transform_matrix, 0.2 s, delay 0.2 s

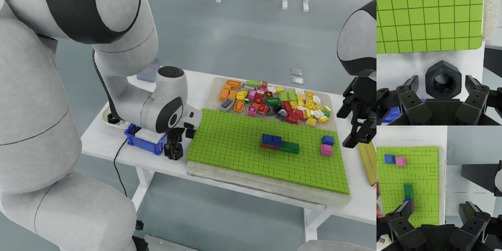R 332 -247 267, 1 1 -100, -100 -1 -1, 85. L 379 185 -14, 0 0 -100, -100 2 0, 74. Camera -115 2 679, 65 18 -74, 26 -96 0
right matrix: 0.010 -1.000 0.014 0.332 -1.000 -0.010 0.008 -0.247 -0.008 -0.014 -1.000 0.267; gripper: 0.085
left matrix: -0.024 -1.000 0.001 0.379 -1.000 0.024 0.005 0.185 -0.005 -0.001 -1.000 -0.014; gripper: 0.074

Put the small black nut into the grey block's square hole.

left matrix: 0.052 -0.999 -0.014 0.385 -0.998 -0.053 0.021 0.205 -0.022 0.013 -1.000 0.097
